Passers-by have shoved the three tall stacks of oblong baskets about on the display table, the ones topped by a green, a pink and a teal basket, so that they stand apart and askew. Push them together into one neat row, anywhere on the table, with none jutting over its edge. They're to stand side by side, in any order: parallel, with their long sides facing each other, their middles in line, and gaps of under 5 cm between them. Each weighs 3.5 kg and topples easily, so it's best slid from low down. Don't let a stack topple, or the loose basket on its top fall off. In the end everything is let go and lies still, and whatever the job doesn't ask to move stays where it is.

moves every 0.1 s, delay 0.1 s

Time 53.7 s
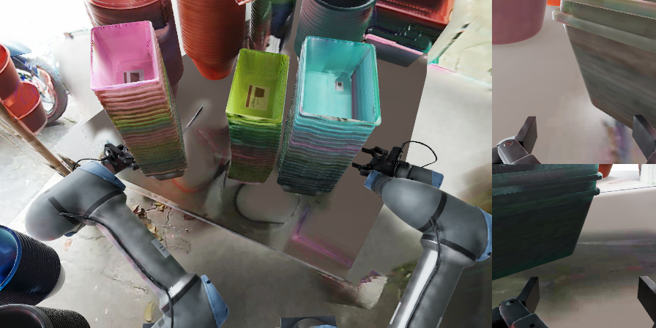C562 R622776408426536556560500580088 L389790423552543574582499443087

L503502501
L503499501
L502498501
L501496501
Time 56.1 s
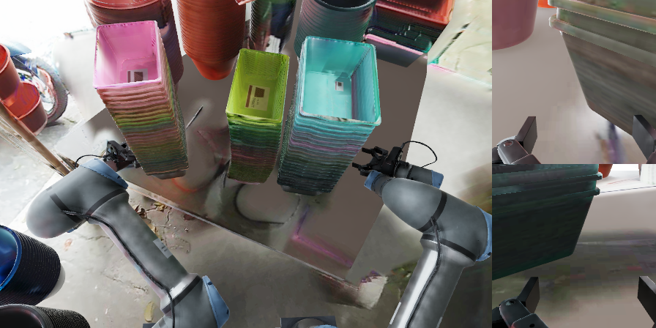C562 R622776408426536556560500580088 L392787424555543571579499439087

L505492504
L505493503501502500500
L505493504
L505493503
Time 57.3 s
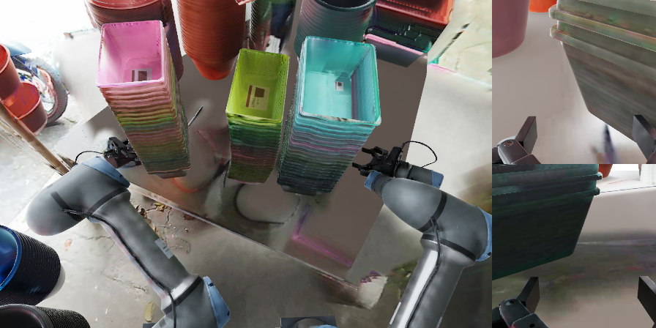C562 R622776408426536556560500580088 L395785426558543569577499436087

L506494503501502500500
L506494504
L506494504
L507494504500502500500
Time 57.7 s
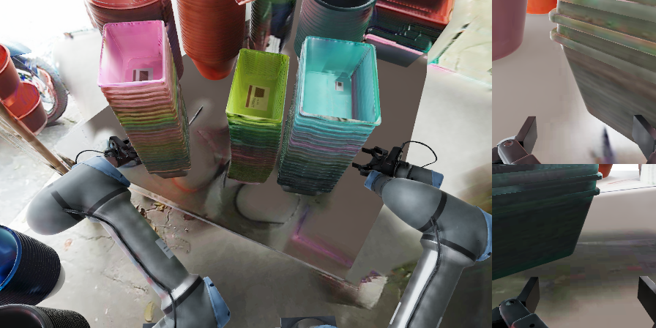C562 R622776408426536556560500580088 L396784426559543568576499435087

L505495503
L504496502
L502496502
L502496502
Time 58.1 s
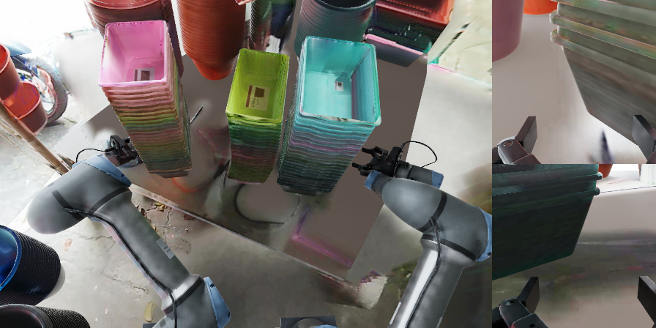C562 R622776408426536556560500580088 L397783427560544567575499434087

L502496502
L502496502
L502496502
L502496502
L502496502
L502496502
L502496502
L502496502
L502496502
L503495502
L503494502
L504493503
L504493503501501500500
L504493503
L504493503
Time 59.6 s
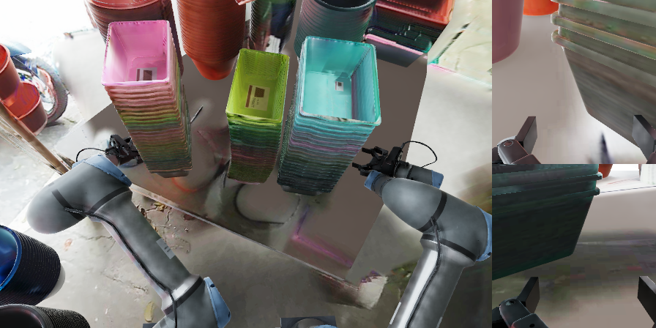C562 R622776408426536556560500580088 L397783427560544567575499433087

L505493503501502500500
L505493503
L506493503
L506493503501501499500
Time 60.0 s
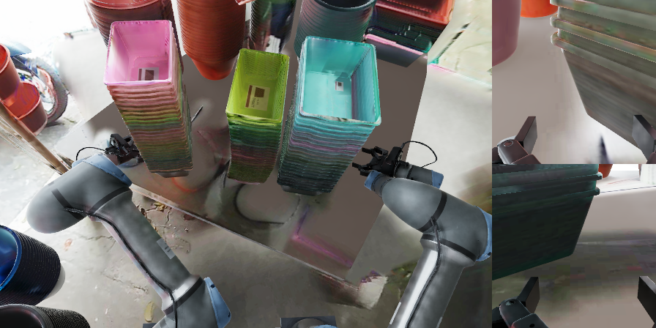C562 R622776408426536556560500580088 L398782427561543566574500432087

L506494503500502499500
L506494503
L506495503
L506494503501501501500
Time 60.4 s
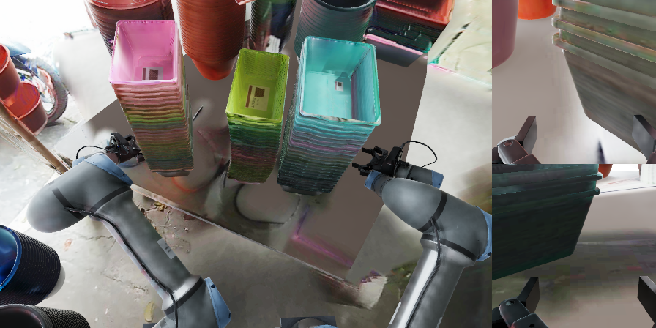C562 R622776408426536556560500580088 L399781428562543565573499431087

L506495503
L507495503501502500500
L507496503
L507496502500502500500
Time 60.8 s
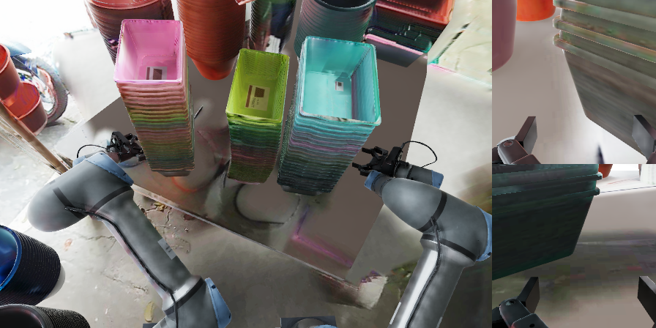C562 R622776408426536556560500580088 L400780428563543565572500431087

L508496502
L507496502500502500500
L508496502
L508497502
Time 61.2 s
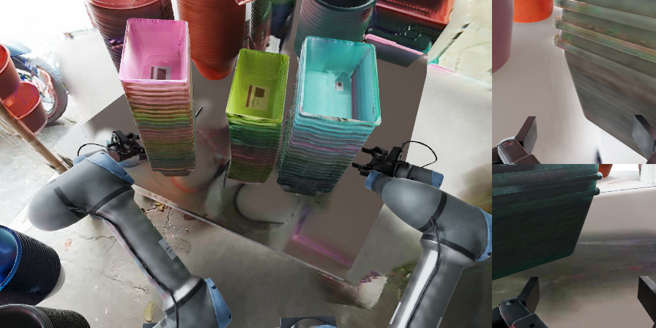C562 R622776408426536556560500580088 L401779428564543564571500429087

L508497502500502500500
L508497502
L508497502
L509497502500502499500
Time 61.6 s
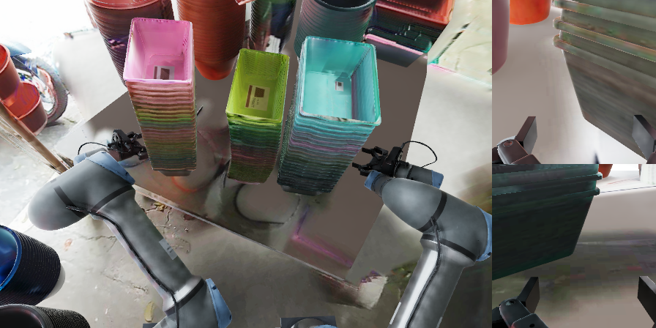C562 R622776408426536556560500580088 L402778429564543563570500429087

L509498502
L509498502
L509499502
L500500500
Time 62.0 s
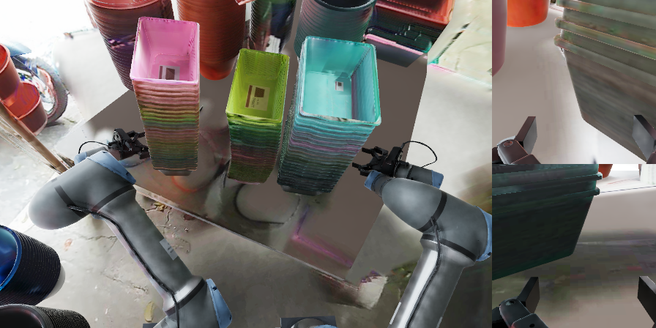C562 R622776408426536556560500580088 L403778429565543562569499428087

hold
L498500499
hold
L502498501
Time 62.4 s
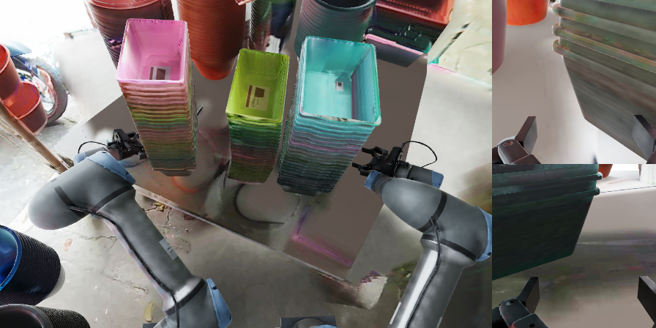C562 R622776408426536556560500580088 L403778429566543562569499428087

L502498501
L502498501
L503504502
L503510504
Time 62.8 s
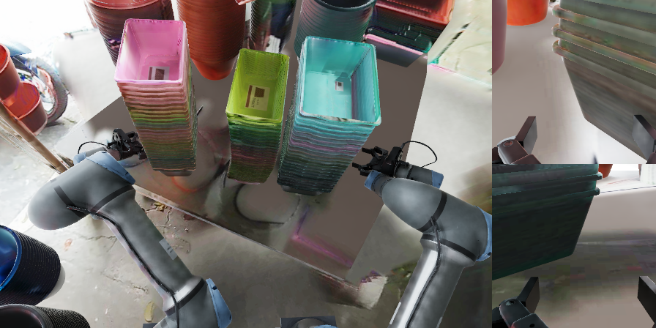C562 R622776408426536556560500580088 L403778429566543562569499428087

L505520506
L508527507
L500500500
L500500500
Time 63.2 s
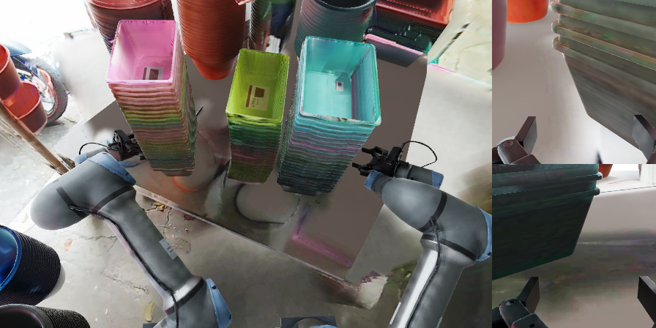C562 R622776408426536556560500580088 L403783430566543562569499428087

L495485495
L500501502
hold
hold
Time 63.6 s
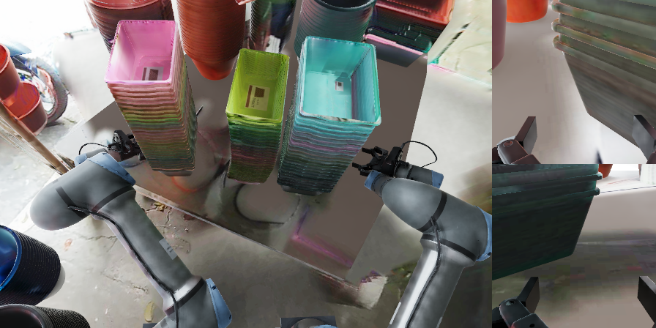C562 R622776408426536556560500580088 L402781429566543562569499427087

L501504500
L501509499
L503517499
L505521498
L506521498
L506519498
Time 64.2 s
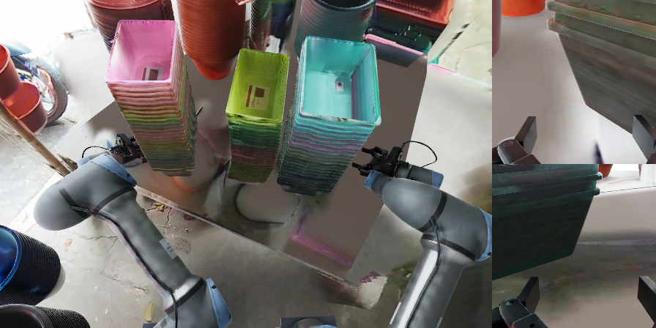C562 R622776408426536556560500580088 L403787429566543562569499427087

L505513499
L504509500
L503502500
L502500500
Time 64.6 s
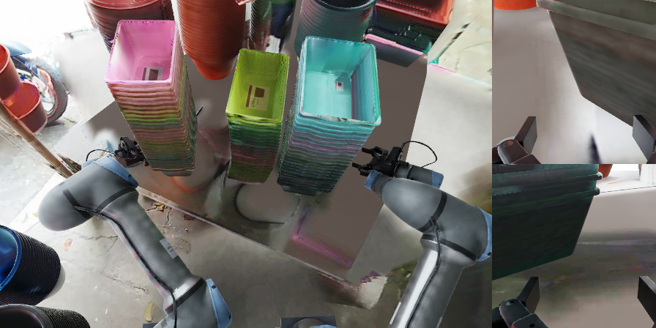C562 R622776408426536556560500580088 L405791428566543562569499427087

L502497500
L501495501
L501494501
L501494501
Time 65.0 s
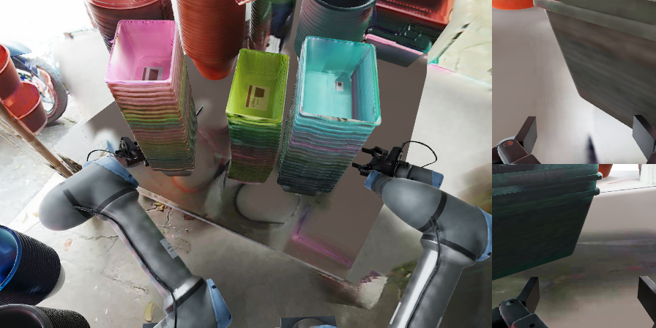C562 R622776408426536556560500580088 L405791428566543562569499427087

L501494502
L502493502
L502493502
L503492502
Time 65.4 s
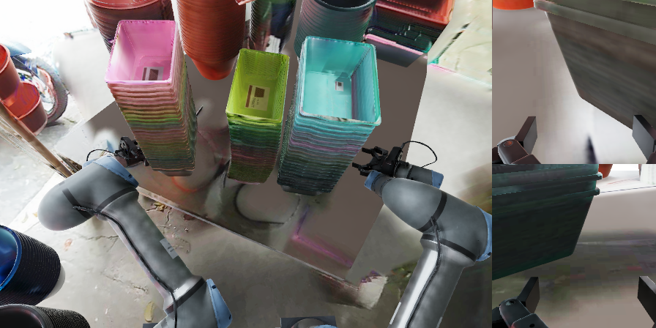C562 R622776408426536556560500580088 L405791428566543562569499428087

L503493502
L504493503
L504493503
L504493503
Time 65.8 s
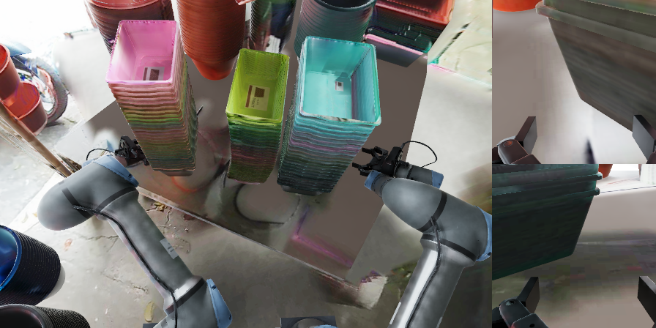C562 R622776408426536556560500580088 L406790428566543562569499428087

L504493502501501500500
L505493502
L505494502
L505494503500501500500
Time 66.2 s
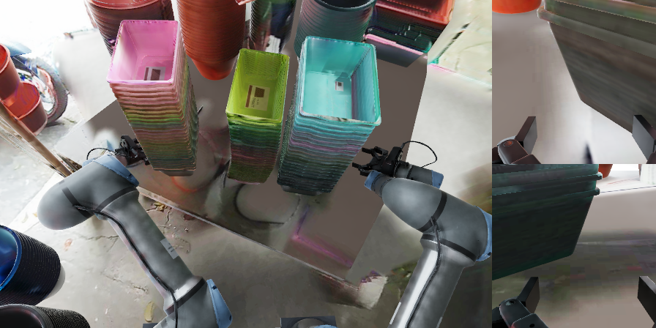C562 R622776408426536556560500580088 L407789428566543562569499427087

L504494503
L505494503
L504493503501501500500
L505494502
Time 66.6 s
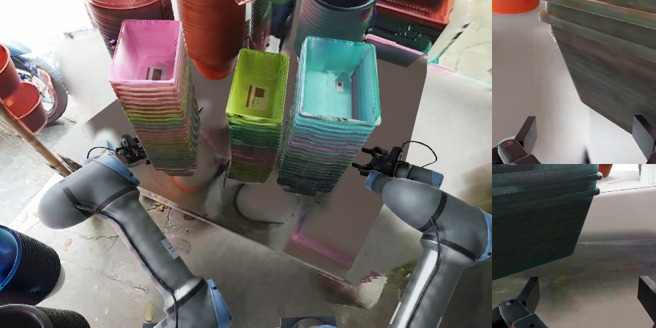C562 R622776408426536556560500580088 L407788428566543561568499427087

L505494502
L505493502501501500500
L505493503
L505494503
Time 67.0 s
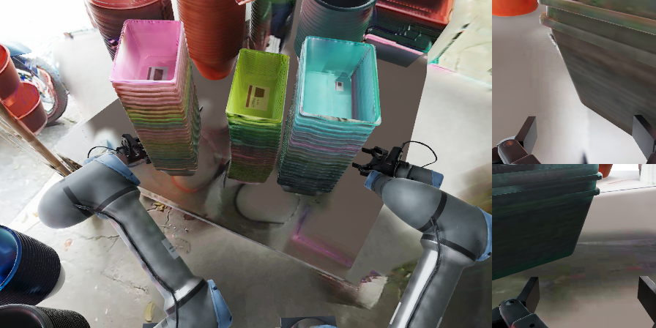C562 R622776408426536556560500580088 L408787428567543561568499426087

L505494503500501500500
L505494502
L505494502
L505494502501501500500
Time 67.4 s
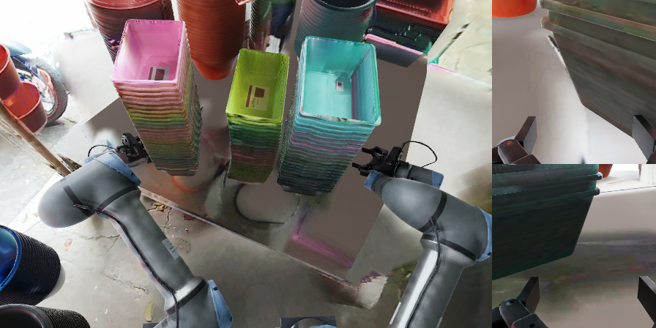C562 R622776408426536556560500580088 L409786429567543560567499426087

L505494502
L505494502
L505494503501501500500
L505493503
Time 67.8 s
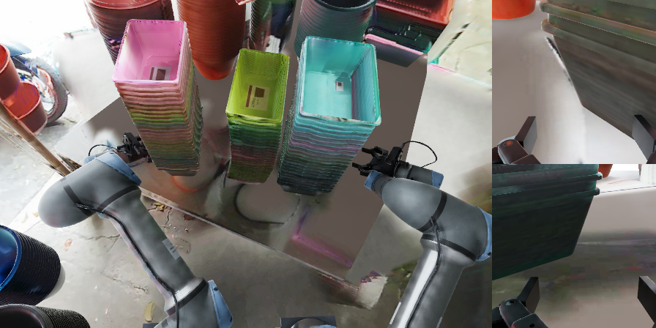C562 R622776408426536556560500580088 L410786429567543560567499425087

L505493503
L505493502500502500500
L505494502
L506494502
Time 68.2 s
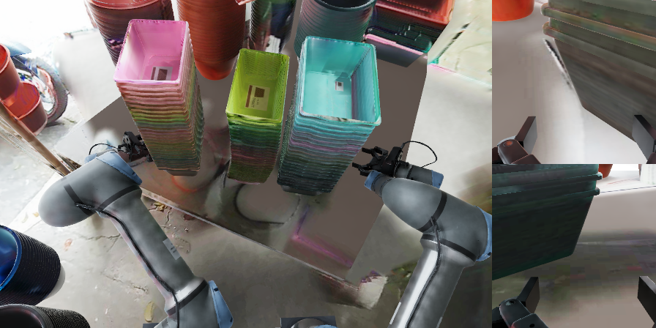C562 R622776408426536556560500580088 L411785429568543559566499425087

L506494503
L506494503
L505495502
L503496502
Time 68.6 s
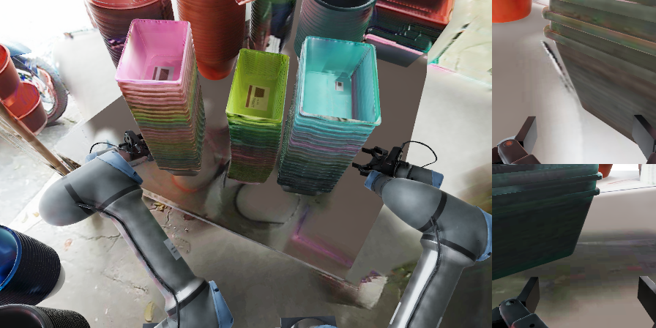C562 R622776408426536556560500580088 L412784429568543559565500424087

L502497501
L502497502
L502497501
L502497501
L502497501
L502497501
L502497501
L502497501
L502497501
L502497501
L502497501
L503496502
L503495502
L504494502
L504493501501501500500
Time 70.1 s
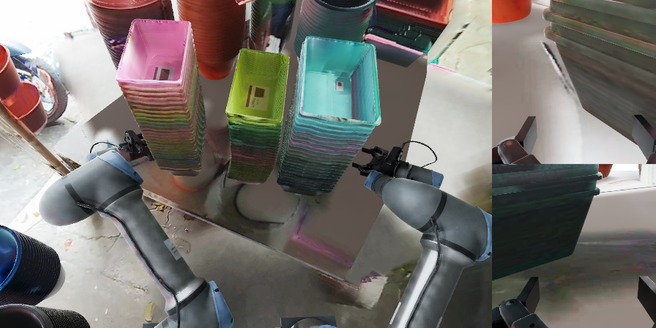C562 R622776408426536556560500580088 L413783430568543559565499424087

L504493502
L504494502
L505495502
L506494502500502500500
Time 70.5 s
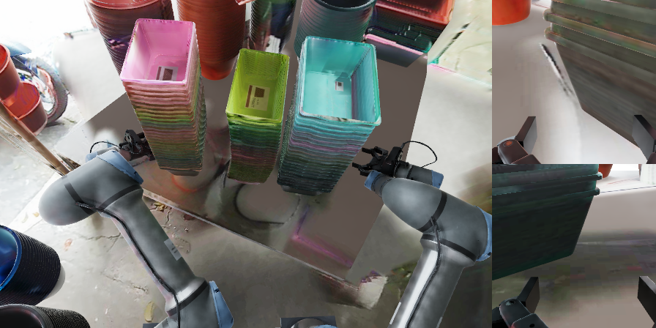C562 R622776408426536556560500580088 L413783430569543559565500424087

L507495502
L507495502
L506496502
L506496501
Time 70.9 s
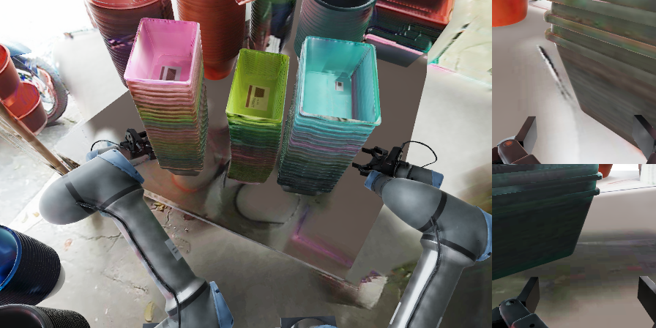C562 R622776408426536556560500580088 L414782430569543557564500423087

L507496501
L507496501
L507496502501501499500
L507496502
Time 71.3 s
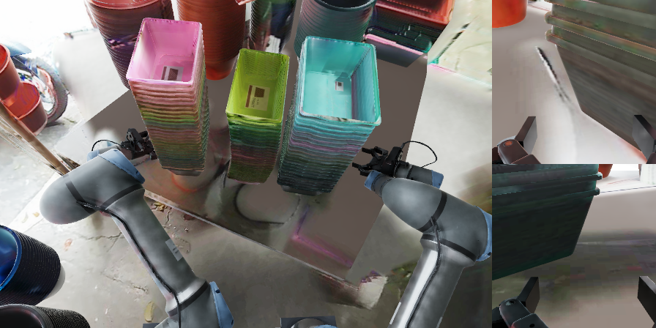C562 R622776408426536556560500580088 L416781430569543557564500423087

L507496502501502500500
L507498501
L507498500
L507497501
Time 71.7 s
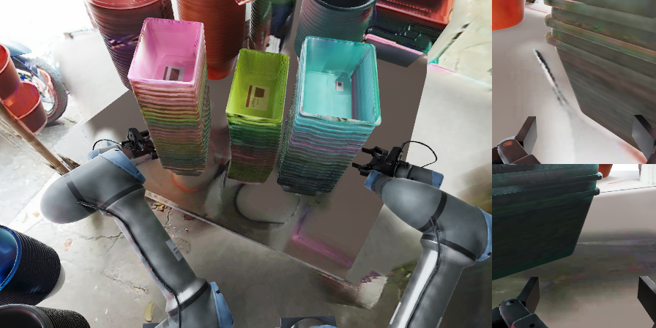C562 R622776408426536556560500580088 L417781430570543557563500422087

L503497501
L499497502
L499502501
L500507501
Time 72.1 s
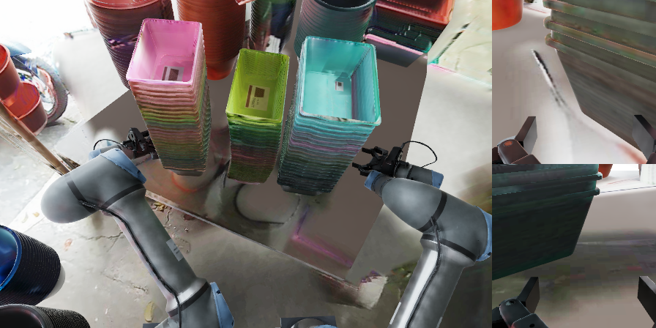C562 R622776408426536556560500580088 L417781430570543557563500422087

L504516501
L505522500
L506523500
L506520500
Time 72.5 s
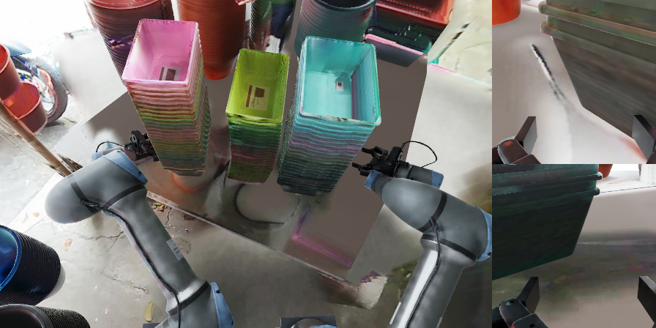C562 R622776408426536556560500580088 L418786430570543557562501422087

L506514500
L504509500
L504503500
L504501500
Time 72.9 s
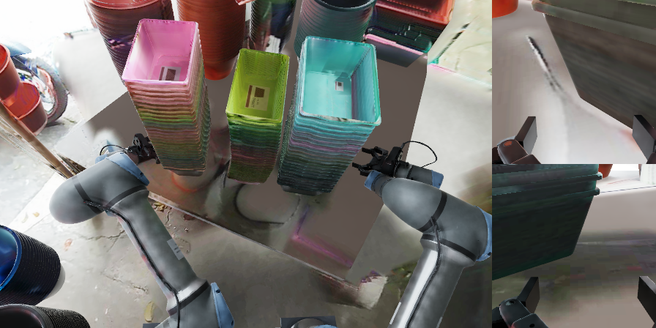C562 R622776408426536556560500580088 L419791430570543557563501422087

L504498500
L504497500
L504496500
L504495500
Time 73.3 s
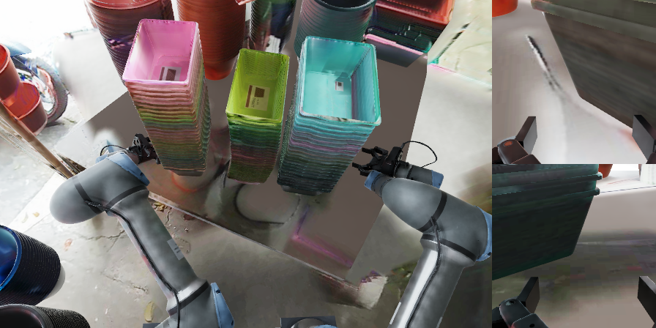C562 R622776408426536556560500580088 L420791430570543557563501422087

L504494501
L504494501
L504493502
L504493502
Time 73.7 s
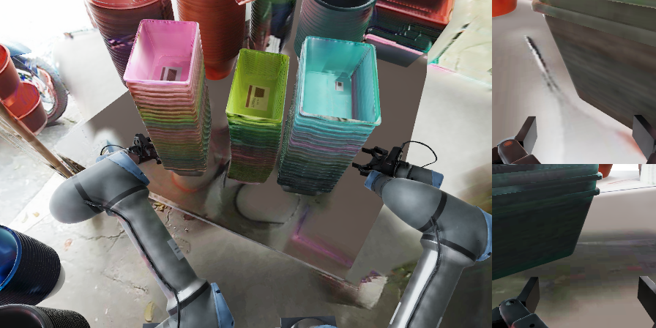C562 R622776408426536556560500580088 L420790430570543557563500422087

L504493502
L503493502500501499500
L504493502
L504493502
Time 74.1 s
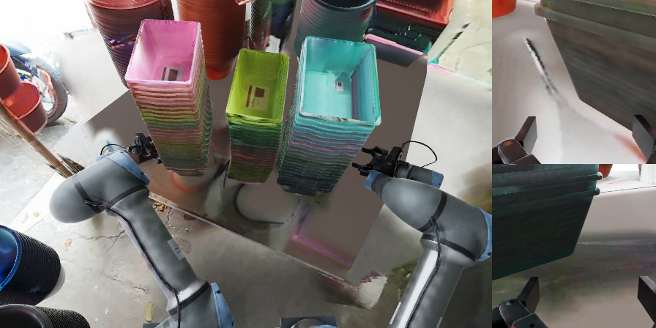C562 R622776408426536556560500580088 L421790429571543556562499422087

L504493502
L505493502
L505494502
L505493502501501500500
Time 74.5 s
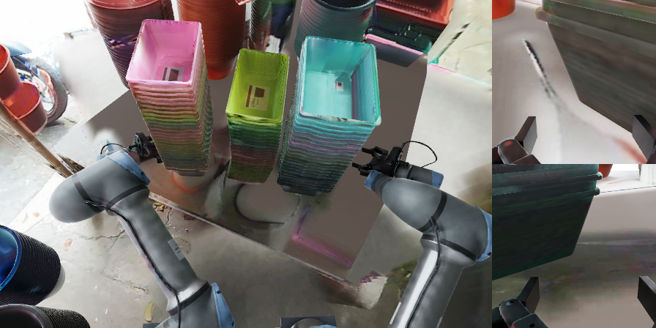C562 R622776408426536556560500580088 L422788430571543556562499422087

L504495502
L503495502
L502496502
L502496502
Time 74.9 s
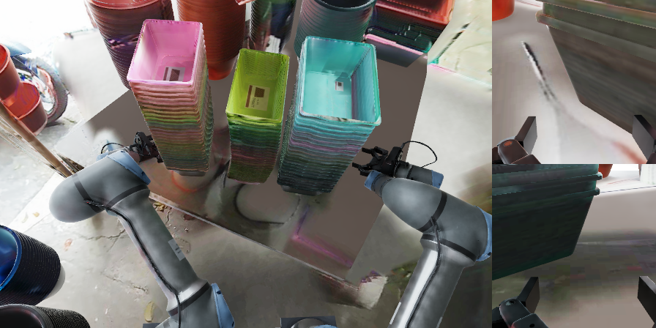C562 R622776408426536556560500580088 L422788430571543556562500421087

L503496502
L503496502
L502496502
L502496501
L502496501
L502496501
L502497502
L502497502
L502497502
L502497501
L502497501
L502497501
L502497501
L502496501
L503495501
L503494502
L503494502
L504493503500501500500
L504493502
L505493502
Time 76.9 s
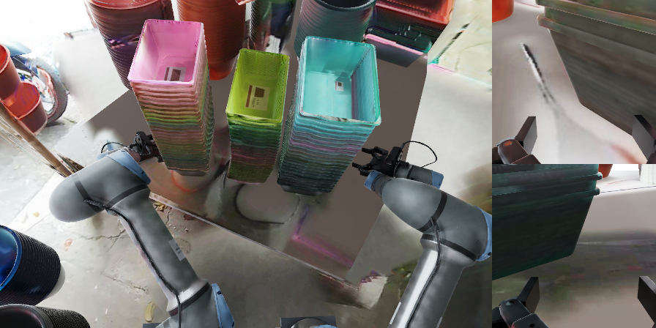C562 R622776408426536556560500580088 L423787430571543555562499421087

L505493502
L505494503501501500500
L505494503
L505494502
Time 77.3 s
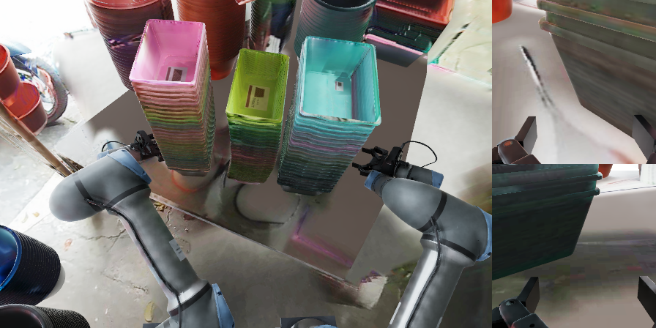C562 R622776408426536556560500580088 L424786430572543555561500421087

L505494502
L505494502500501500500
L505494502
L505493502
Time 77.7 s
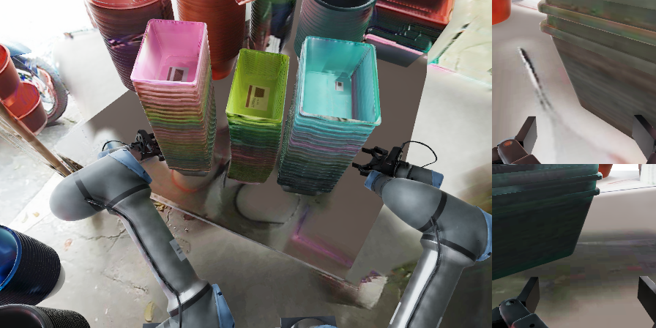C562 R622776408426536556560500580088 L425786430572543555561499420087

L505493503501501500500
L506494503
L505494502
L506494502500502500500
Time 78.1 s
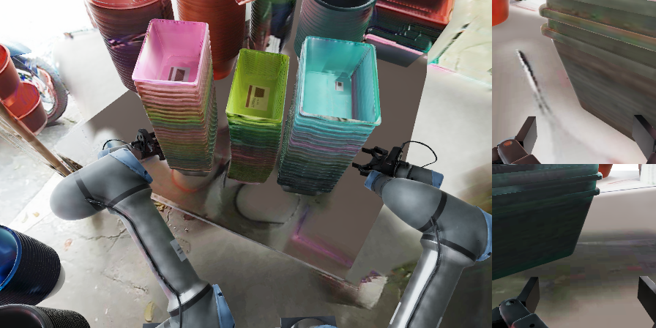C562 R622776408426536556560500580088 L426784431572543554560500420087

L506494502
L506494503
L506494502
L506494502
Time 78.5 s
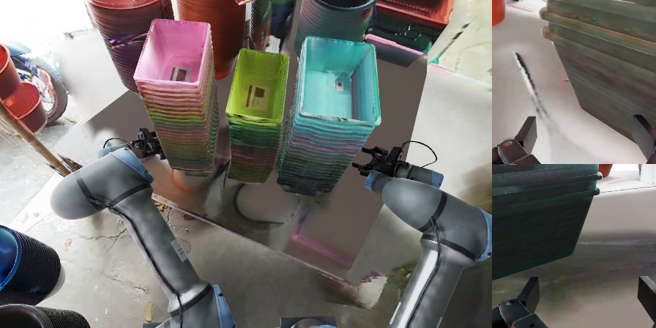C562 R622776408426536556560500580088 L427784431573543553559499419087

L506495502
L506495502501501500500
L506495502
L507495502
